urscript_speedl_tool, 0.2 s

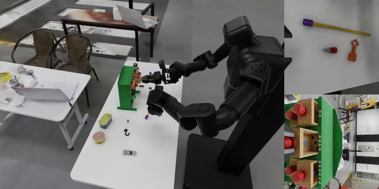R 15 822 1019, -96 25 13, 13 0 99, 20. L 93 910 781, 12 91 41, 96 0 -26, 33. Camera 1042, 0 69 73, 100 0 0

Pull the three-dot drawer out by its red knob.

speedl(in_tool([-0.019, -0.002, -0.092, 0.00, 0.00, 0.00]), a=5) # right
rq_move(233) # right
speedl(in_tool([0.000, 0.000, 0.000, 0.00, 0.00, 0.00]), a=5) # left
rq_move(174) # left
